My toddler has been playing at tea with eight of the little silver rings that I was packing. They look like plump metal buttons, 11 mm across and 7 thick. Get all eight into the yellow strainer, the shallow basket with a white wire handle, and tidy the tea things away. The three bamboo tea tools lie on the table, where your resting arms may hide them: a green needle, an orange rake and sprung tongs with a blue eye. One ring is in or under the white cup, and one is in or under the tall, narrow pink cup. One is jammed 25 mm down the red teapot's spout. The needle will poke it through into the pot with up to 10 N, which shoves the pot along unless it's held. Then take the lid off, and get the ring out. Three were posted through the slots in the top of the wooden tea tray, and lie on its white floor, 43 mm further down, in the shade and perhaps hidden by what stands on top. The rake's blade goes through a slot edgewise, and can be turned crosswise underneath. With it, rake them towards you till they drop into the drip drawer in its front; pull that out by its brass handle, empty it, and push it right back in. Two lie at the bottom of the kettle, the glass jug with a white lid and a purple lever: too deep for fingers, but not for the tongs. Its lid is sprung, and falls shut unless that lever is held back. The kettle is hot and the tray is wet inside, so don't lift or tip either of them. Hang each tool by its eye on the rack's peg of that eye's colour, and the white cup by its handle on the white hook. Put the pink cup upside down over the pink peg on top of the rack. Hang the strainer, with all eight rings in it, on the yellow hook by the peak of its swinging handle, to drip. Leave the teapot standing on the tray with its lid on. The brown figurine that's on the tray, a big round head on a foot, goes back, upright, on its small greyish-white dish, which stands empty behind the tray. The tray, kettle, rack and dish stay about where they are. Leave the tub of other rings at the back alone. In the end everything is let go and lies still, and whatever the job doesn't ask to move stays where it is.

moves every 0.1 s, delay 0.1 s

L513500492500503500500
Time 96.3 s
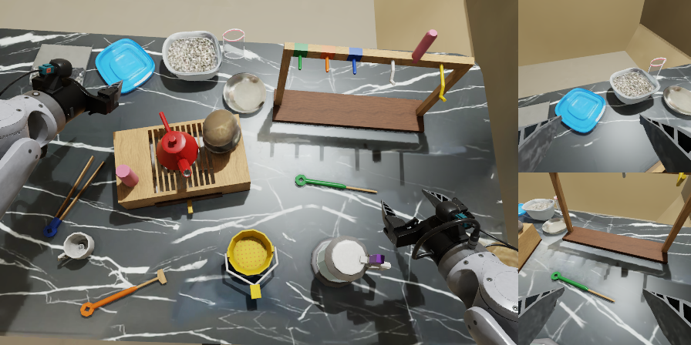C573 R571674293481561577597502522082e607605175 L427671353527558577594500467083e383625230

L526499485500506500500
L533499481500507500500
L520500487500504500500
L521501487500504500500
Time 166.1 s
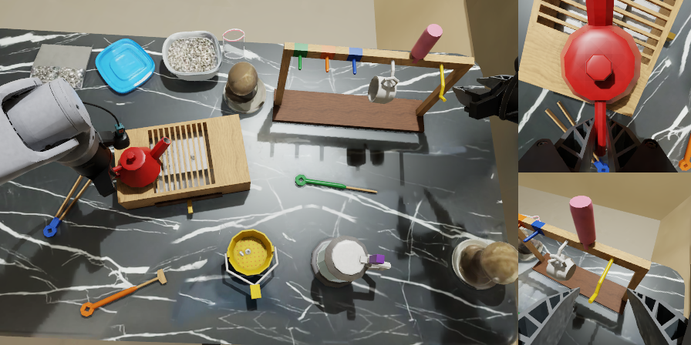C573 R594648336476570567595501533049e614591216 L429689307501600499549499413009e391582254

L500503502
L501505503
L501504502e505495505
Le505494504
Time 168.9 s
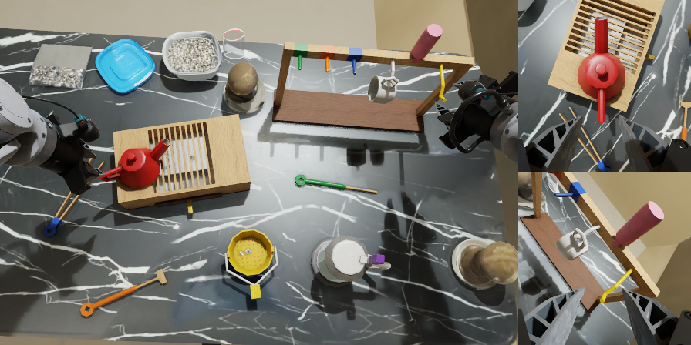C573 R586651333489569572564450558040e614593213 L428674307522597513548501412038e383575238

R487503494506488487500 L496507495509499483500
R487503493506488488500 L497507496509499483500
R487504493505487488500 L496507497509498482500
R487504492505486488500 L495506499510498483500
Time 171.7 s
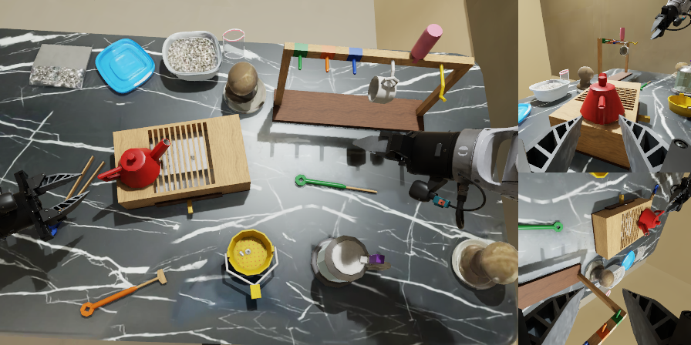C573 R545653309431564534430429492040e614591216 L420685303586514549549500413038e387636208

R488502493501482493500
R488502494500482493500
R488502494500481492500
R488504495501482492500
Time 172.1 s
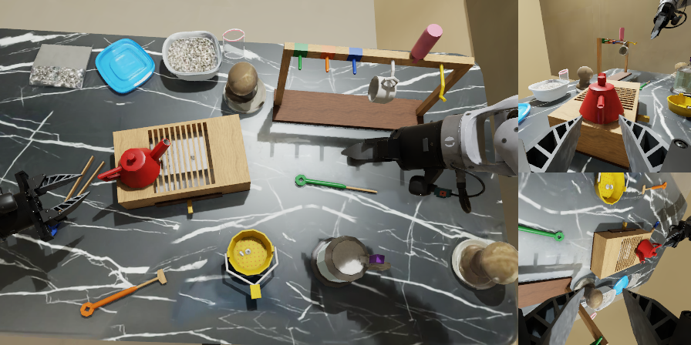C573 R541654307431570518428435475040e612586225 L420685303586514548549500413038e386635209

R488505495501482492500e482476529
R489507495500482491500e479473530
R492507497501483489500
R492509498501483489500 Le496494502
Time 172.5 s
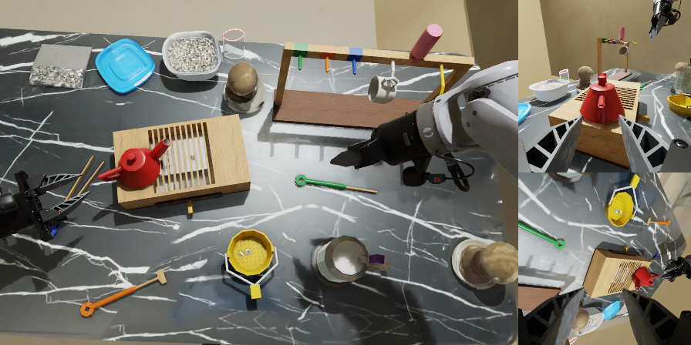C573 R536656304438579500430445454040e604577238 L420685303586514549549500413038e385634209

R492511497500483489500e471477529 Le496494502
R492514498500483489500e466475530
R495515500502483487500
R495518502502484487500
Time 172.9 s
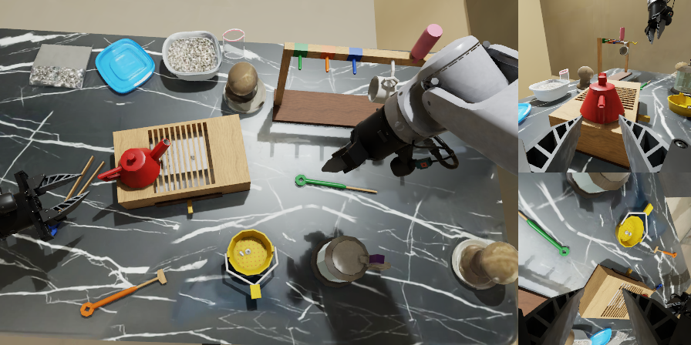C573 R534661303453587487436456437040e594570249 L420685303586514549549500413038e385633209

R494520502501485487500e461486526
R495523502501486486500e456487526
R498525503502486485500
R499527505502486485500
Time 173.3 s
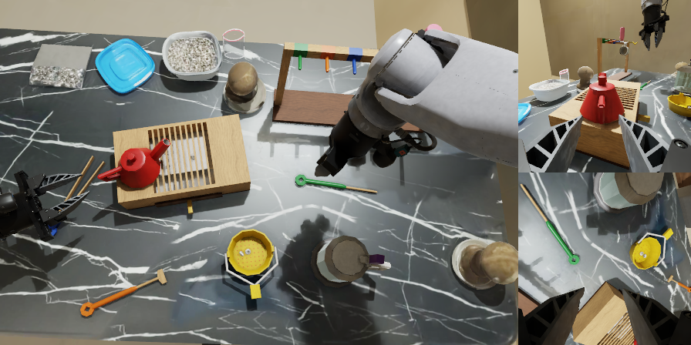C573 R532668304470594481442466426040e581565258 L420685303586514549549500413038e385633209

R499529505502486485500
R499529505502487484500e452502519 Le497495502
R500529504502487484500e449503517 Le497494502
R500528506503486484500
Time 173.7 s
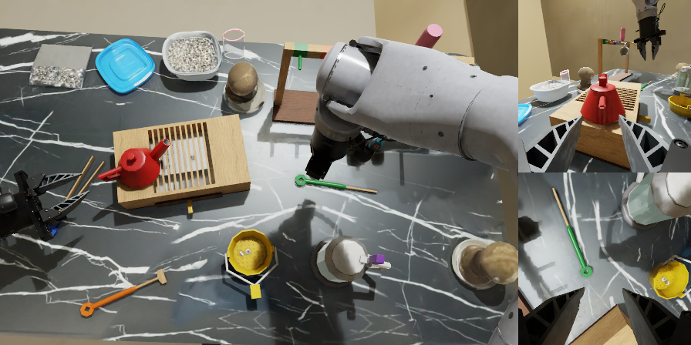C573 R532681307498598480453482414040e564567268 L420685303586514549549500413038e384632210

R499528505502486485500
R499529504502486485500
R499529505502487485500e450519508
R499530504502487485500e448521505
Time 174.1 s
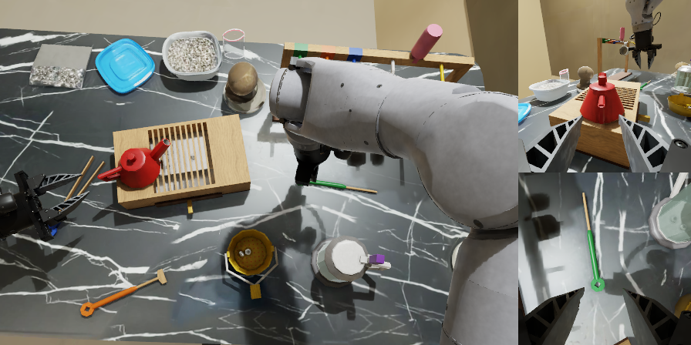C573 R533692310522596485467493406040e548573273 L420685303586514549549500413038e384632210

R500528505502487486500
R499521501501491490500
R501517500500496495500
R502516500
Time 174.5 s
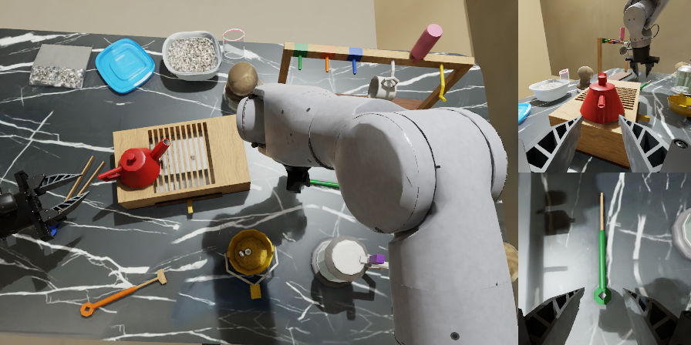C573 R533701311539592491480499402040e534581275 L420685303586514549549500413038e384632210

R503514499
R503512499500499499500e492507500
R503509500e491505499 Le497495502
R502507501 Le497495502
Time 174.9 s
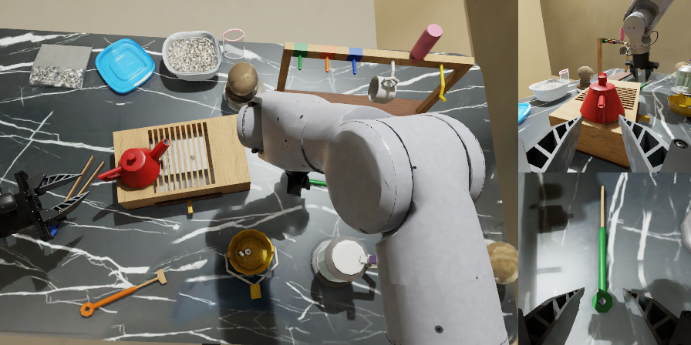C573 R534706311540591491481499402040e532585276 L420685303586514549549500413038e384631210

R501506501
R501506500
R501505500501499500500
R501505500
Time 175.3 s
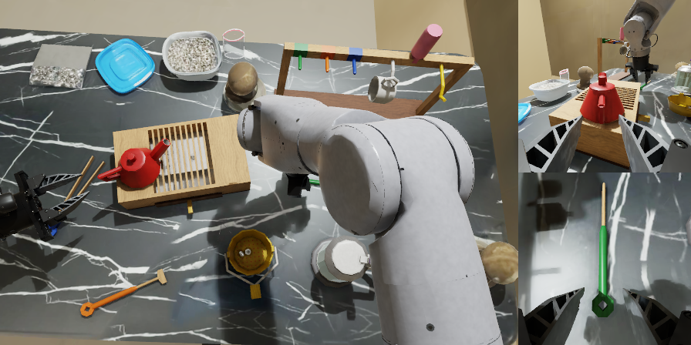C573 R535708311541591492482500402040e531587276 L420685303586514549549500413038e383630211

R501505499
R500503499
hold
hold
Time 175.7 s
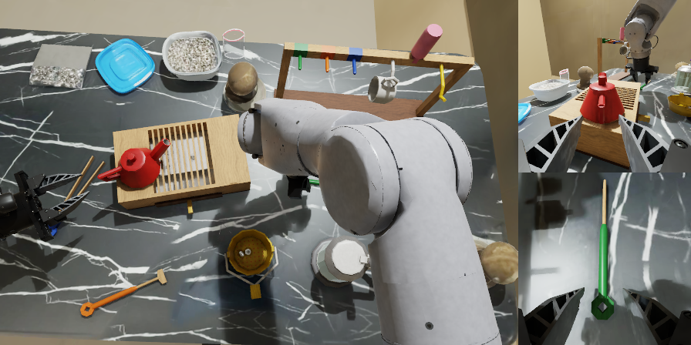C573 R535710311541591493482500402039e531588276 L420685303586514549549500413038e383630211

hold
L509500506
L517501511
L515500508
L512501506
L512502507
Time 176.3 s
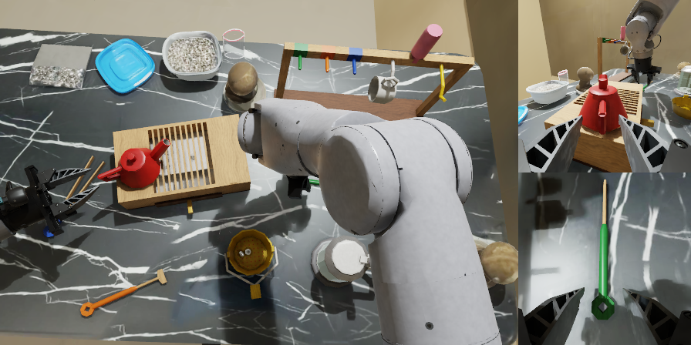C573 R535710311541591493482500402039e531588276 L424685305586514549549500413038e384632212

L514501507
L509501504
L507501503
L506502503
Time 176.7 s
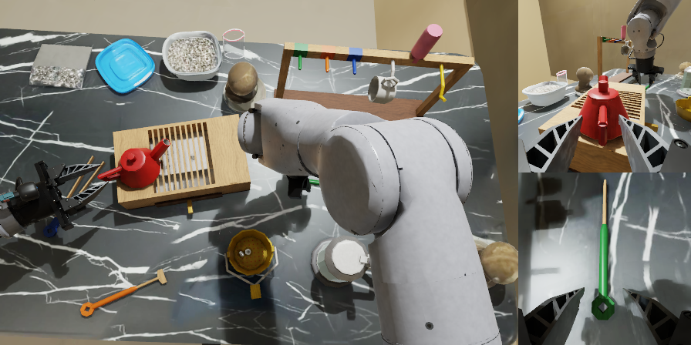C573 R535710311541591493482500402039e531588276 L428686308586514549549500413038e385633213

L508501504
L508501504
L508501504
L507501503
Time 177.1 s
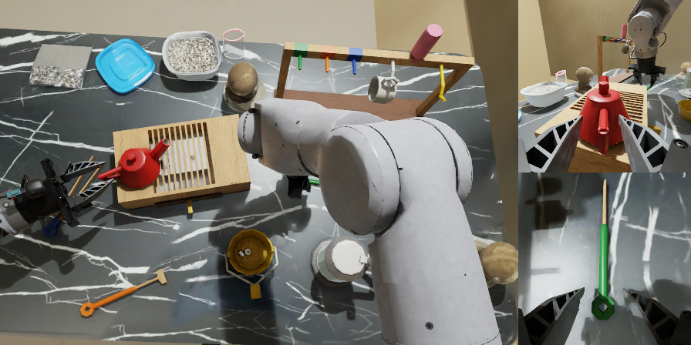C573 R535710311541591493482500402039e531588276 L431686309586514549549500413038e385634213

L505501502500500500462
L503501500500501500462
L501501499500501500477
L500501500500500500493
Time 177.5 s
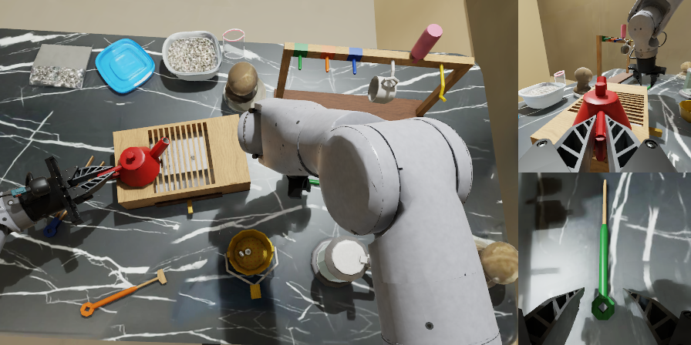C573 R535710311541591493482500402039e531588276 L433686310586514548549501413009e386635214

L500501500500500500493
L500501500500500500493
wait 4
R501502500
R503503500
R504503499500500499500
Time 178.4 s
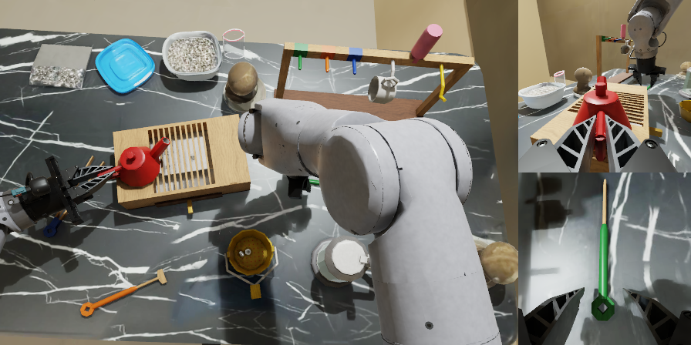C573 R535710311541591493482500402039e531588276 L433686310586514548549501413009e386635214

R504503500
R504503500
R504503500
R504503500
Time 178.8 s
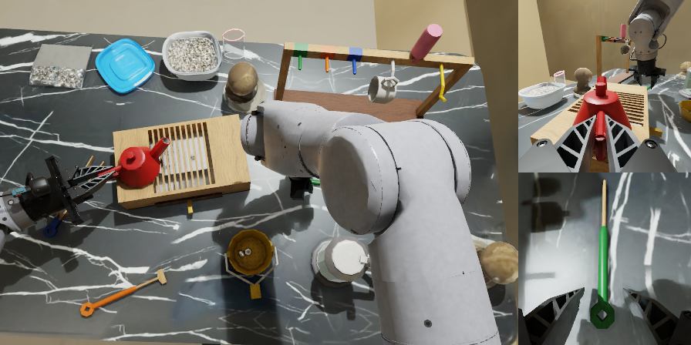C573 R537711311542591493482500402039e532589276 L433686310586514548549501413009e386635214

R504504500
R504504500
R504503500
R504503500
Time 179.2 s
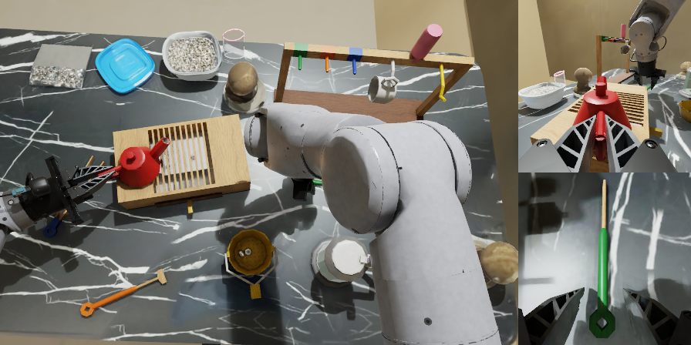C573 R538713310542591493482500402039e532590276 L433686310586514548549501413009e386635214

R503503500
R502503499
R501502500
R501502500
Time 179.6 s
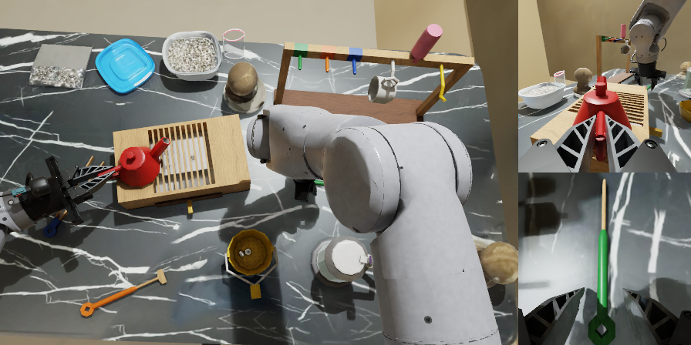C573 R539714310542591493482500402039e533591277 L433686310586514548549501413009e386635214

R500502501
R500502501
R500503500
R500503500
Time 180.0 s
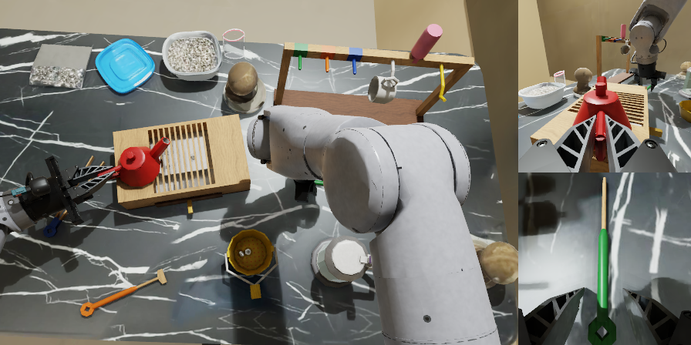C573 R539715310542591493482500402039e533591277 L433686310586514548549501413009e386635214

R500500500
hold
R500499500
hold
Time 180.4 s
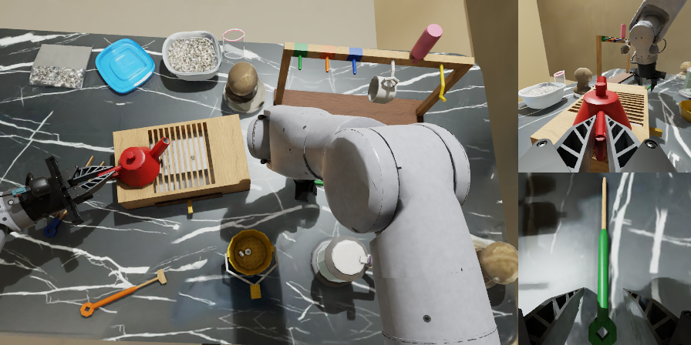C573 R539715310542591493482500402040e533591277 L433686310586514548549501413009e386635214

R500500500500500500460
R500500500500500500460
R500499500500500500475
R500499500500500500490
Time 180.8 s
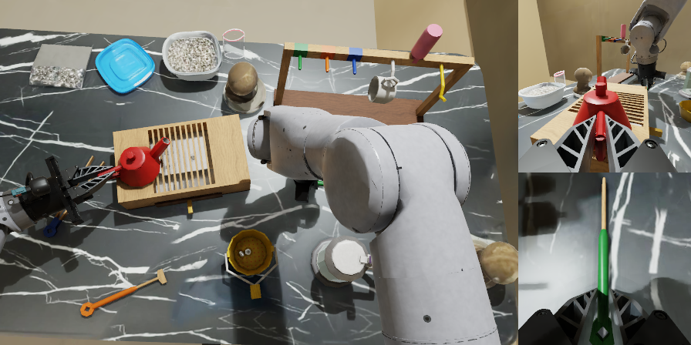C573 R540715310542591493482500402010e533591277 L433686310586514548549501413009e386635214

R499500500500500500490
R499500501500500500490
hold
hold
hold
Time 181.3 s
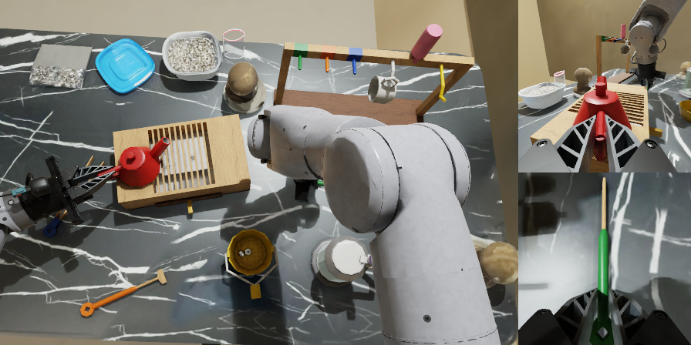C573 R539715310542591492482500402010e533590276 L433686310586514548549501413009e386635214

hold
R500477500
R500454500
R494447507503505504490
R489453509505510507490
R486467510505513510490
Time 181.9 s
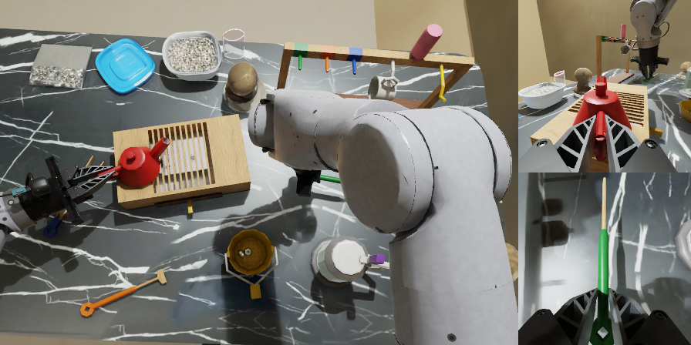C573 R538700310538592492477501403010e535578275 L433686310586514548549501413009e386635214

R484477510505514511490e508479494
R485483510505515511490e506483494
R486483511506514510490
R485484510506514510490
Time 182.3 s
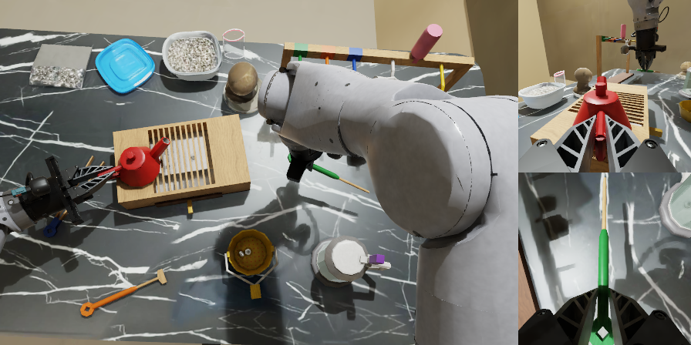C573 R532692313524597492460502409010e538570273 L433686310586514548549501413009e386635214

R484484509505514511490
R484484509505515511490
R485484509505515511490e509486494
R484484509505514511490e507486493
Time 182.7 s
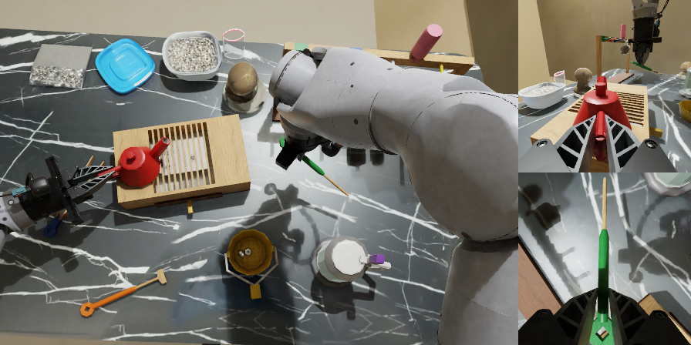C573 R525686317508600497440502420010e545566271 L433686310586514548549501413009e386635214

R486483510506514510490
R485484509506514511490
R484484509505514511490
R484484509505514511490
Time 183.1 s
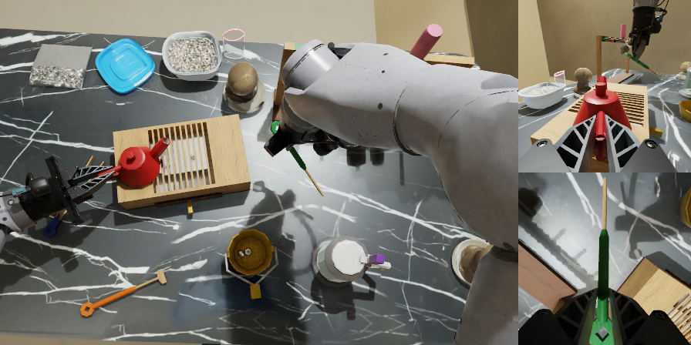C573 R518679322490599506423496436010e549561268 L433686310586514548549501413009e386635214

R484483509505514511490
R484484508505514511490
R484484508505514511490
R484484507505514511490
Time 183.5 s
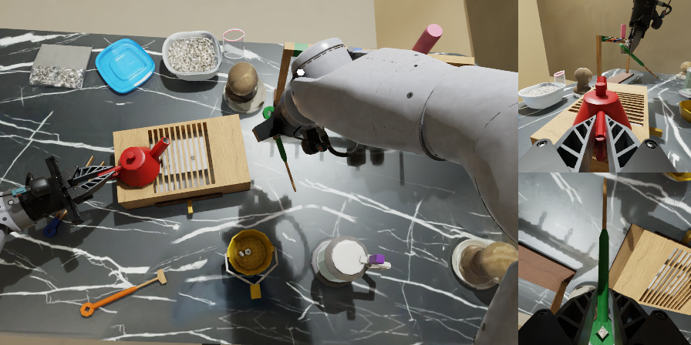C573 R511673326477596517412488453010e554558266 L433686310586514548549501413009e386635214

R484484508505514511490
R484484508505513511490
R484484508505513511490
R483484507504514511490
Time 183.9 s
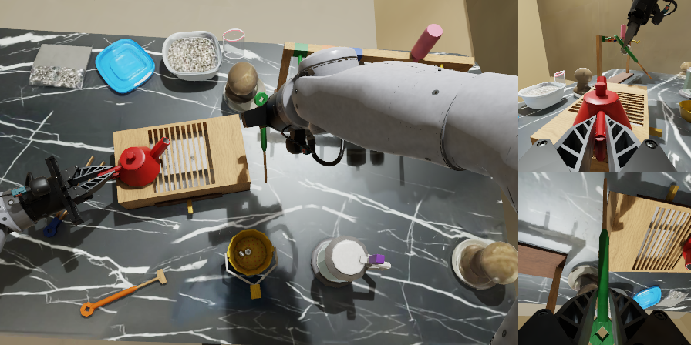C573 R505667330467589531407476471010e558556264 L433686310586514548549501413009e386635214

R483484507504514511490
R483484507505514511490
R484484507505514511490
R484485506505513511490
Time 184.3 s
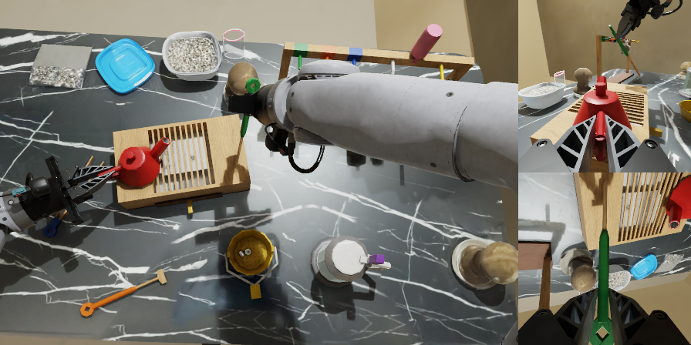C573 R498661334462581545408463488010e561556263 L433686310586514548549501413009e386635214

R484485507505513511490
R483486506504514511490
R483486506504514511490
R483488504504513511490
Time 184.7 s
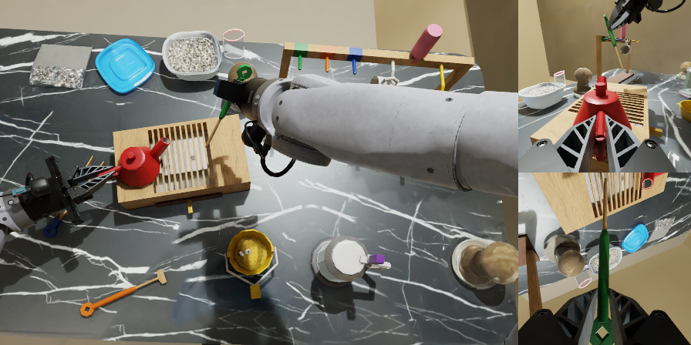C573 R492654338461570560414449504010e562557263 L433686310586514548549501413009e386635214

R483489504503512510490
R485495501502508507490
R487500499501505504490
R490505496500502502490
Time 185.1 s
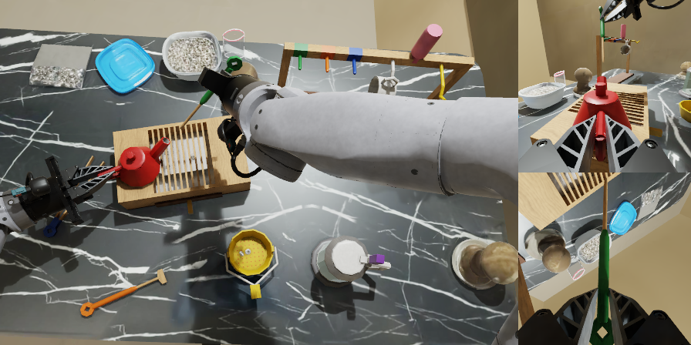C573 R487651340464562569422439514010e561560265 L433686310586514548549501413009e386635214

R491506495
R494505496
R494504497
R495503497
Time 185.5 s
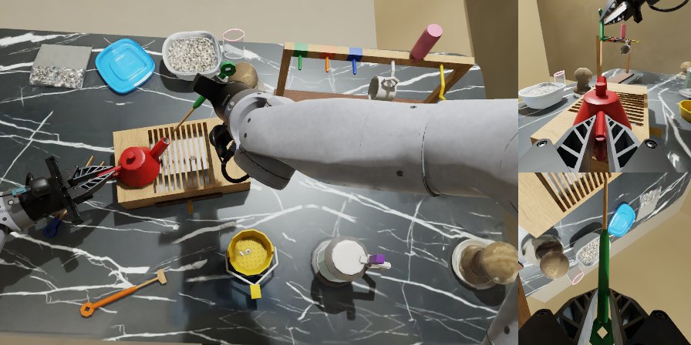C573 R484653339464562570423438514010e559561267 L433686310586514548549501413009e386635214

R495503497
R495503498500500501490
R495503498
R497502498
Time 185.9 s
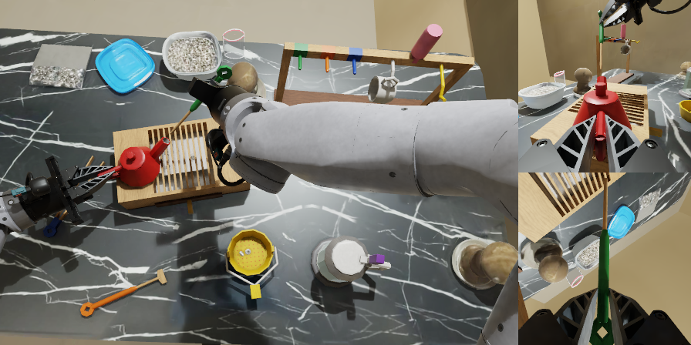C573 R483654338464562570423438514010e558562267 L433686310586514548549501413009e386635214

R498500499
hold
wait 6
R498503498
R496506496500501499490
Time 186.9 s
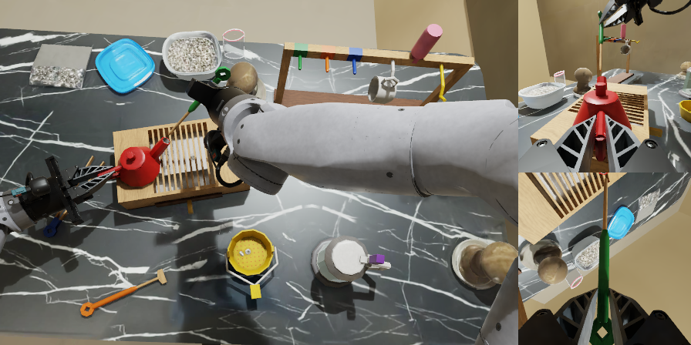C573 R482655338463561570423438514010e558563268 L433686310586514548549501413009e386635214

R495508495499501498490
R494508495
R495506497
R496506498
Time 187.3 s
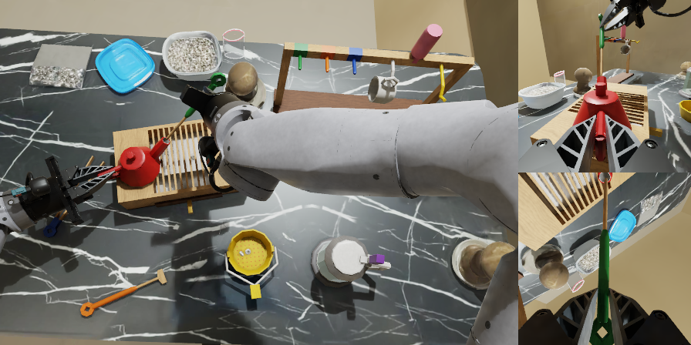C573 R480657337465562570422439515010e555564269 L433686310586514548549501413009e386635214

R496505498
R496505498
R495505498
R496505498
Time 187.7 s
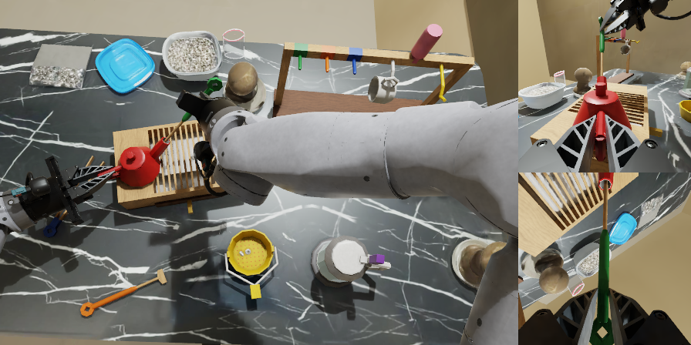C573 R478659336465563570422439516010e554566270 L433686310586514548549501413009e386635214

R496505498
R496505498
R495505498
R496505498
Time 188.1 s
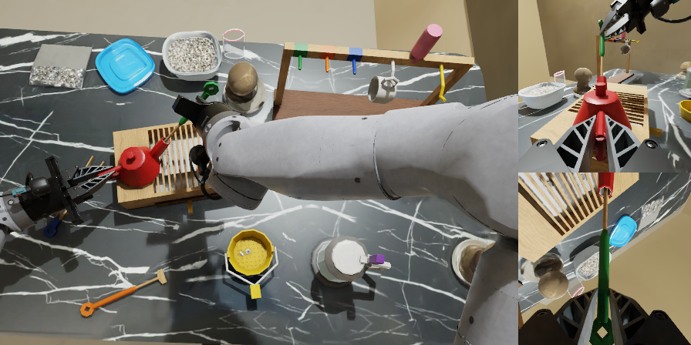C573 R477661335465563570422439516010e552567271 L433686310586514548549501413009e386635214

R496505498
R496505498
R495506496
R493507494
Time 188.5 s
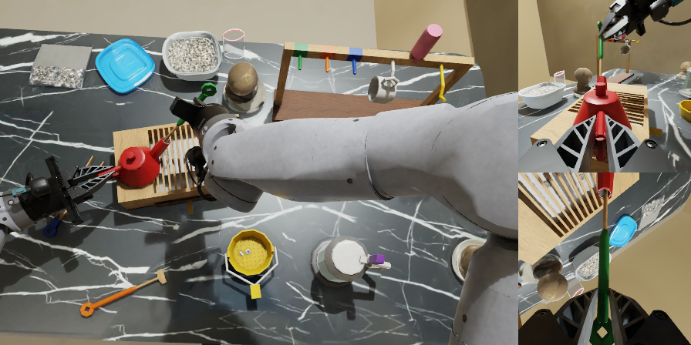C573 R475662335466562571422439516010e551568272 L433686310586514548549501413009e386635214

R492509493
R491510491
R491511489498498499490
R494506494
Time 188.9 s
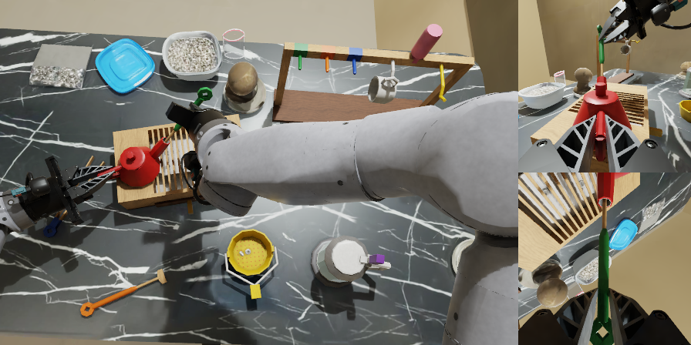C573 R473665333466562570422439516010e549570272 L432686310586514548549501413009e386635214

R495505497
R495505497
R496503498
R497503498
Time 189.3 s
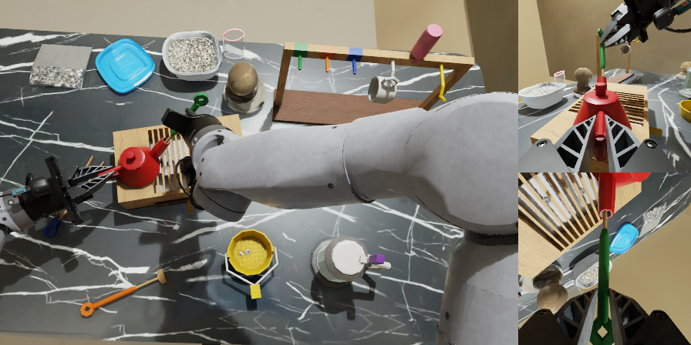C573 R472667332466563570422440516010e547571273 L432686310586514548549501413009e386635214

R496503498
R496503498
R497502499
hold
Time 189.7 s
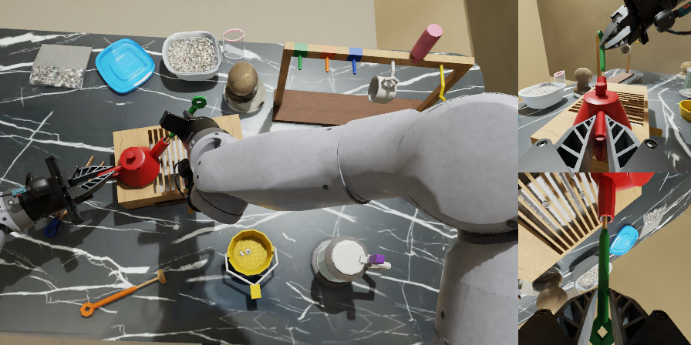C573 R471668331466563570422440516010e546572273 L432686310586514548549501413009e386635214

hold
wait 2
R506491504
R513483508
R518478513
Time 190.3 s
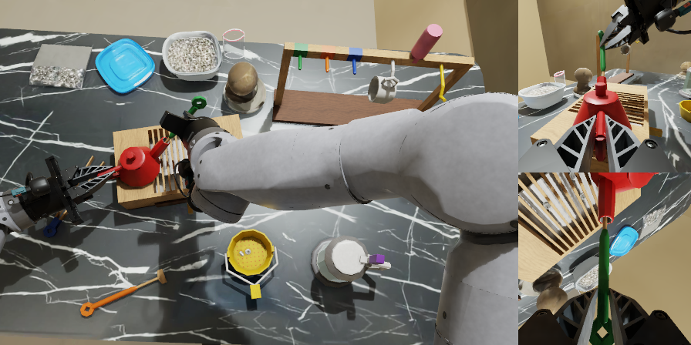C573 R471667331465563569422440516010e547571273 L433686310586514548549501413009e386635214

R519477514
R520478513
R521479512
R525477513501500498490
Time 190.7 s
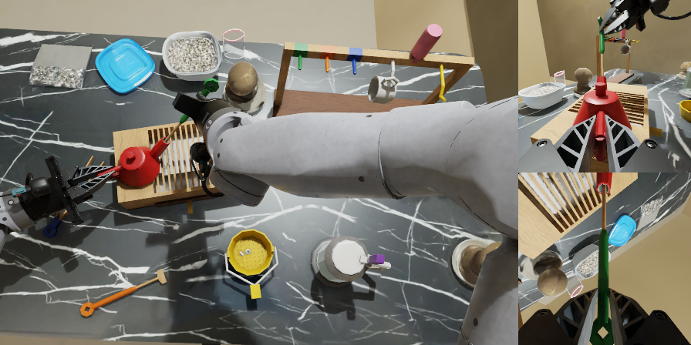C573 R478659336465563569422439515010e553565269 L433686310586514548549501413009e386635214

R529474514501500497490
R533475511503501491490
R536478506505501485490
R523485502504500489490
